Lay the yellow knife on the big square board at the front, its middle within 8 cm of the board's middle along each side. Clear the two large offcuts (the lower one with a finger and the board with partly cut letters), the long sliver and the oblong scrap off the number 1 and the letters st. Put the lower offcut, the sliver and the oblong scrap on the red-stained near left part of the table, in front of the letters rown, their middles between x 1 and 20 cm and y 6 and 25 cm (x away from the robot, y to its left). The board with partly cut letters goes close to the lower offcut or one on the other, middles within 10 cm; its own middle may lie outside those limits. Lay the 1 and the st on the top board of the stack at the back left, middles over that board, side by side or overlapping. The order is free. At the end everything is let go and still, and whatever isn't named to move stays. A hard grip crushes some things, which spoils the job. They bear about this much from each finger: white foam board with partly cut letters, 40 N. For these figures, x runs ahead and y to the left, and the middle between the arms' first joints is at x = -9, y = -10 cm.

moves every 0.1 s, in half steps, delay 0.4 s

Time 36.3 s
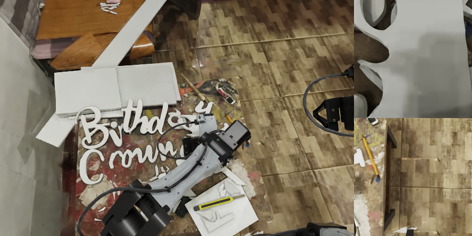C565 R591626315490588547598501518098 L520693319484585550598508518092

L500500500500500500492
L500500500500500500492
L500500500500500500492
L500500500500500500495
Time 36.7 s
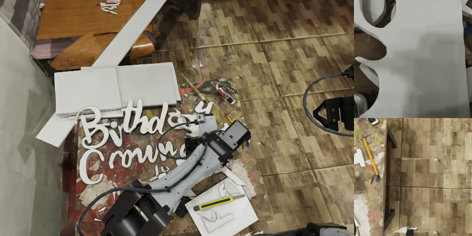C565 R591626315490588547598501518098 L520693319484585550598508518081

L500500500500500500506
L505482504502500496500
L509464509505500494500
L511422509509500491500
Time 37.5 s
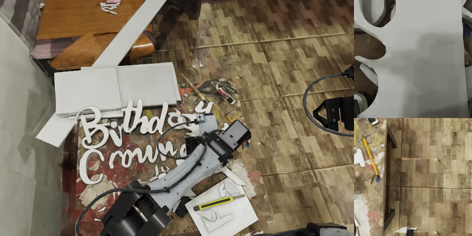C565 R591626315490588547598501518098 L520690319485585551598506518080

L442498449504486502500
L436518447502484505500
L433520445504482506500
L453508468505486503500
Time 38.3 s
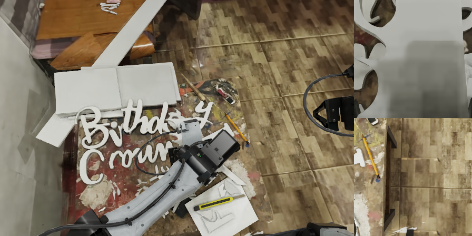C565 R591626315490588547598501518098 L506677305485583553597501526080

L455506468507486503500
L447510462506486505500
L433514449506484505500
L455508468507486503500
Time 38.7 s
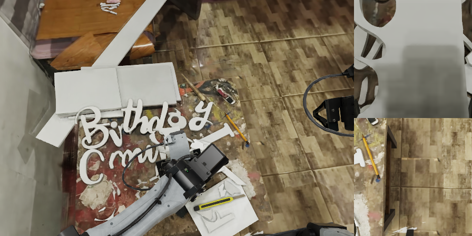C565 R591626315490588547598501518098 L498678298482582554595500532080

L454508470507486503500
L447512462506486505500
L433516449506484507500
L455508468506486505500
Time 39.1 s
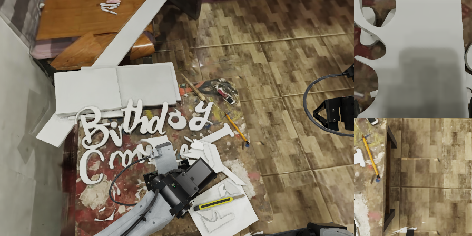C565 R591626315490588547598501518098 L489680290479582554593500537080

L453508468506486505500
L443514461504486506500
L429516448504484506500
L450510466504486506500
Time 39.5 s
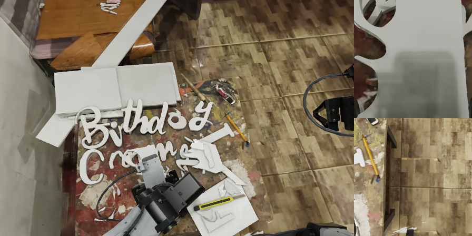C565 R591626315490588547598501518098 L482681283476581554591499542080

L450510464506486507500
L444514459505486509500
L429516448505484509500
L449510468506488507500
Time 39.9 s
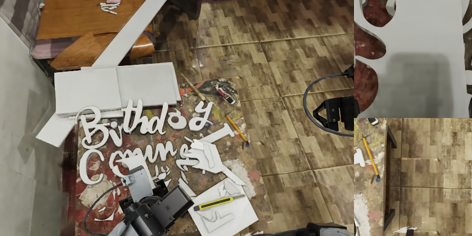C565 R591626315490588547598501518098 L473683276473580553588498547080

L457524474506488507500
L461536475503490508500
L460542473503490508500
L469532481504490506500
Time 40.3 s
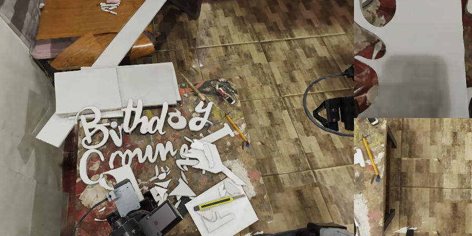C565 R591626315490588547598501518098 L465685268470580553585498552080

L479528493506492507500
L487526500506494507500
L490526502504496511500
L487526500503498512500
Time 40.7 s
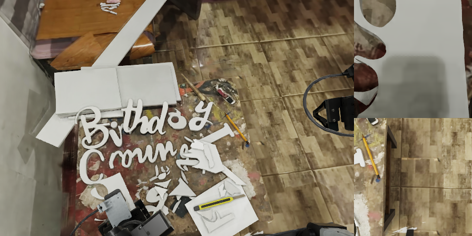C565 R591626315490588547598501518098 L460691263467579551583499555080

L487520499501498512500
L487518500502498514500
L488520501502498514500
L487522500504498515500
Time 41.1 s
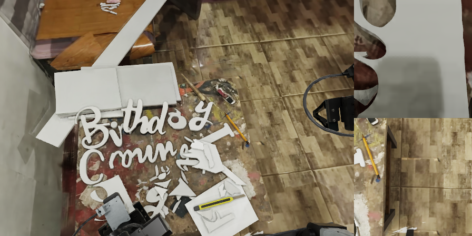C565 R591626315490588547598501518098 L460694264468578553582496557080

L485520500504498515500
L487514500503498512500
L487508500501498512500
L488504501501498512500
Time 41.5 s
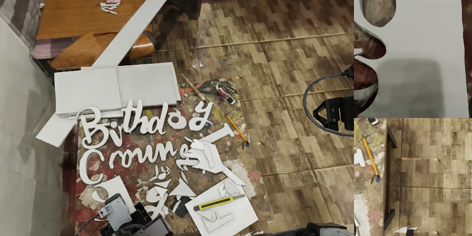C565 R591626315490588547598501518098 L460697263467577554582496557080

L488504501501500512500
L488504501501500512500
L489506499501500512500
L489506499499500511500
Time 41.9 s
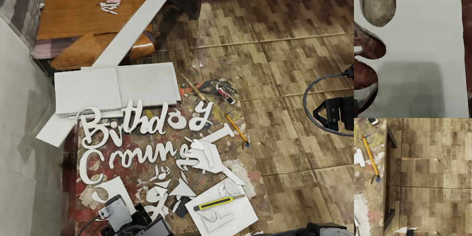C565 R591626315490588547598501518098 L459698263466576555582497557080

L488506501499498511500
L488504501499498511500
L488504501499498511500
L490504502500498509500
L490504502500498509500
L489504499499498511500
L491504500499500511500
L490504502500498509500
L490504502500498509500
L488504501499498511500
L488504501499500511500
L488504501499498511500
L488504501499500511500
L490504502499500511500
L491504500499500511500
L491504500499500511500
L488504501499498511500
L488504501499498511500
L488504501499498511516
L490504502500498509516
L490504502500500509510
L493502501501500507500
L493502501501500507500
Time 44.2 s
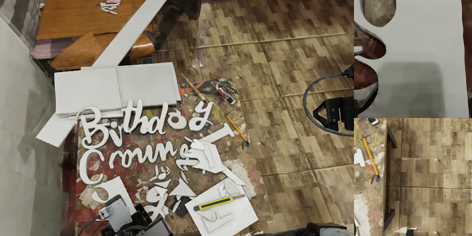C565 R591626315490588547598501518098 L459698263466576555582497557086

L493502501501500507500
L501492507505498503500
L511482514508498497500
L511438514509498495500
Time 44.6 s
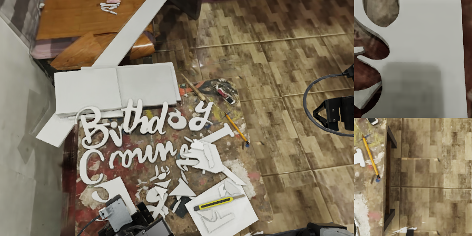C565 R591626315490588547598501518098 L459698263465576555582498557096

L513394515509500495500
L529392529507512494495
L540418538506524496495
L536454536497540507492
L532472535492548514492
L540482538488554517494
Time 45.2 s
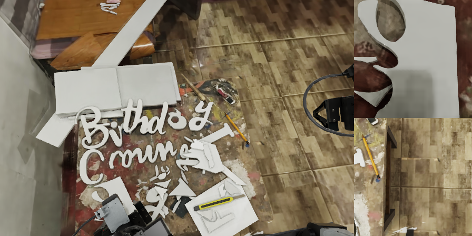C565 R591626315490588547598501518098 L460687264467576557582493556094

L544486538487558518500
L547488537488560517500
L547490537488560517500
L549490538486562516500
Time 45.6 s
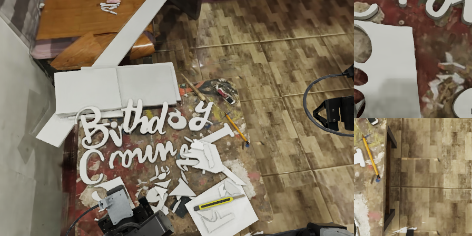C565 R591626315490588547598501518098 L465682269477575562592495540083

L551492537486562516500
L553494538486564516500
L554496536486564516500
L555496538487564514500
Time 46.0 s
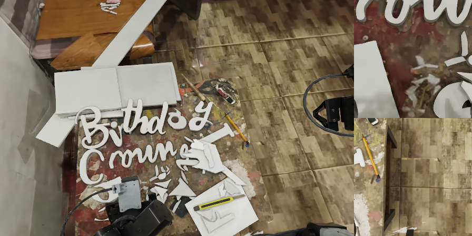C565 R591626315490588547598501518098 L471681275490577564599501515083

L557494539488564512500
L558494537488564512500
L558492537489564510500
L559492540491564509500
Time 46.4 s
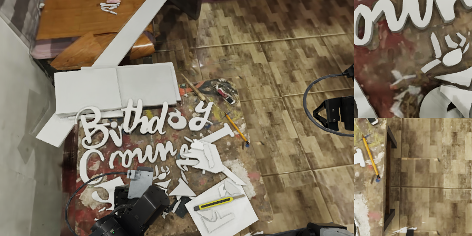C565 R591626315490588547598501518098 L477681280502580560599507487083

L559492540492562507500
L559492540490562507500
L559492540490562507500
L558494537490564507500
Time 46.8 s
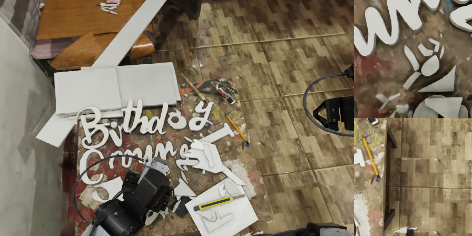C565 R591626315490588547598501518098 L483680286513584553591512460083

L556496537490564507500
L556496537491564505500
L555496538491562505500
L553494538492562503500
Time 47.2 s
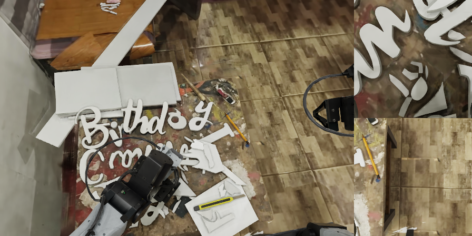C565 R591626315490588547598501518098 L490680292522587544576513436083

L553496538492562503500
L553496538492562503500
L555496538490562502500
L554498540491562500500
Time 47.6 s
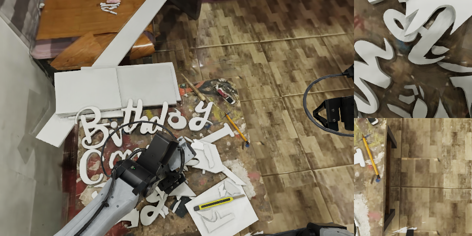C565 R591626315490588547598501518098 L497679297528591532555513417083

L553498542494560499500
L554500545494560499500
L558502546492560498500
L556508546492560498500
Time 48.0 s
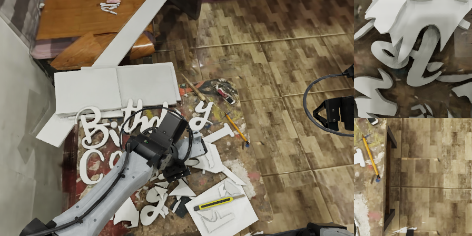C565 R591626315490588547598501518098 L503679302530594517529509405083

L552514541492560498500
L539526529495550497500
L532534521496540494500
L523538508494530495500
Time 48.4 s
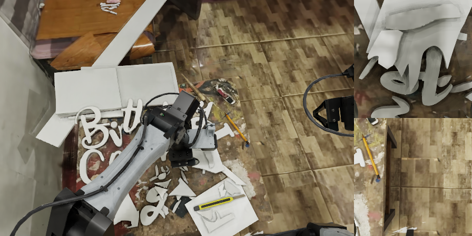C565 R591626315490588547598501518098 L511678309529596504502504400083

L522536506494524495500
L518530504494518495500
L515528500495512497500
L513528500496508500500
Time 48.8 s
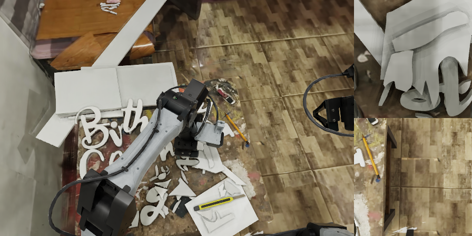C565 R591626315490588547598501518098 L514681313527596497482502402083

L512530499497504503500
L508534502498504504500
L508534502497502505500
L507532499
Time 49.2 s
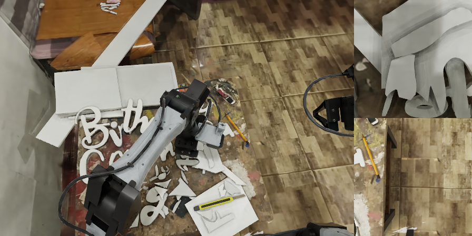C565 R591626315490588547598501518098 L515683314526596495476501403083

L508532497
L507530499
L508528497
L508528497
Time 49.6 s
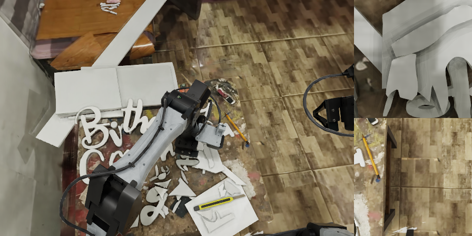C565 R591626315490588547598501518098 L515684314524597496476502403083

L508528497
L508528497
L508528497
L507522499
L507510499
L508498502
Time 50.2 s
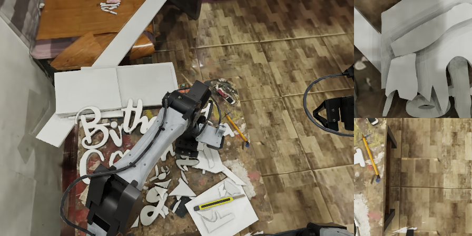C565 R591626315490588547598501518098 L515685314523597496476502403083

L507492503
L506492501
L506492501
L505492503
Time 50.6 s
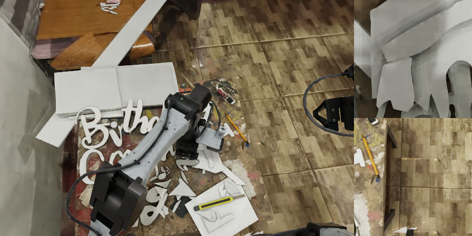C565 R591626315490588547598501518098 L515689313521597493476499403083

L505492503
L505492503
L505492503
L505492503
L506492501
L506494501
L504496500
L504496500
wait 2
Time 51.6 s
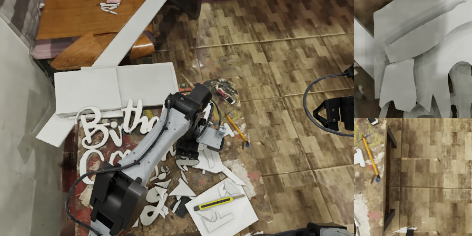C565 R591626315490588547598501518098 L515688314522597494476499403083

hold
hold
hold
hold
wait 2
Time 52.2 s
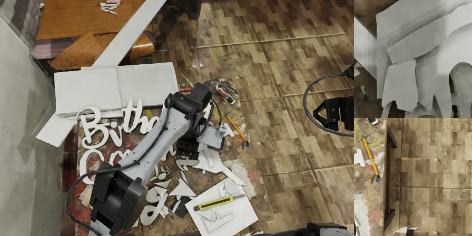C565 R591626315490588547598501518098 L515688314523597494475500403083

L501512498500502500500
L503522497
L502522496
L496532489496502505500
L494536489494502504500
L492540490494502504500
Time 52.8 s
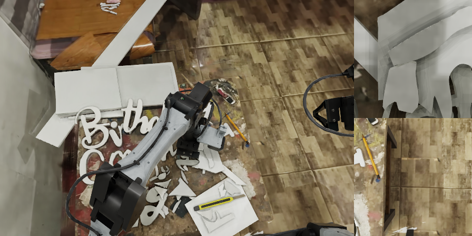C565 R591626315490588547598501518098 L517688315524597496475502403083

L490538489493502506500
L490536489494502504500
L492534490496502505500
L492534490496502505500
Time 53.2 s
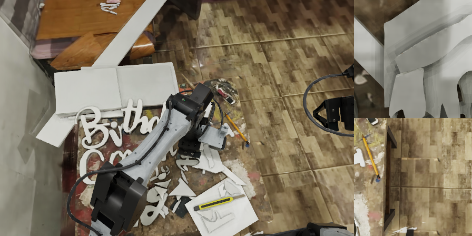C565 R591626315490588547598501518098 L517690315525597495475502403083

L492530490496502505500
L490526489496502505500
L490524489496502505500
L489520491496502505500
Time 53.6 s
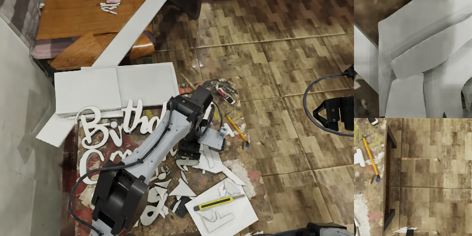C565 R591626315490588547598501518098 L517693315524597495475501403083

L491520491496502505500
L491520491
L491518491
L491514491
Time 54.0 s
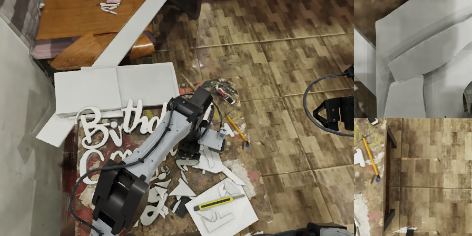C565 R591626315490588547598501518098 L517693315524597495475501403083

L491514491
L493514492
L491514491
L491514491
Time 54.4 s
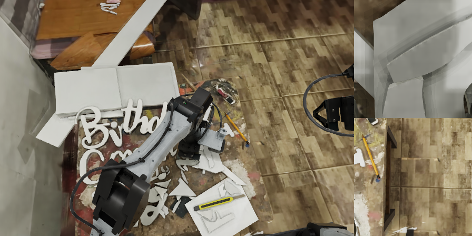C565 R591626315490588547598501518098 L517694314524597494475500403083

L491514491
L491514491
L491514491
L493512492
L495508496
L496504498
L497504501
L497504501
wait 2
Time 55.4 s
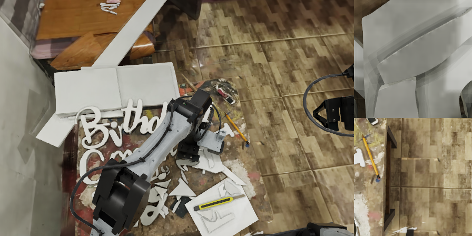C565 R591626315490588547598501518098 L516696313523597492474498403083

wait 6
L497498501500498500495
L497498501500500500495
L497500501500500500492
L499498502500500500492
L500498500500498500492
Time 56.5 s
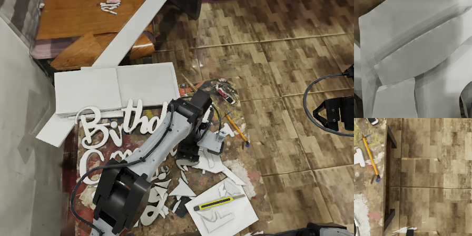C565 R591626315490588547598501518098 L516696313522597492474498403081

L500498500500498500492
L497498501500498500492
L497498501500498500492
L497498501500498500495
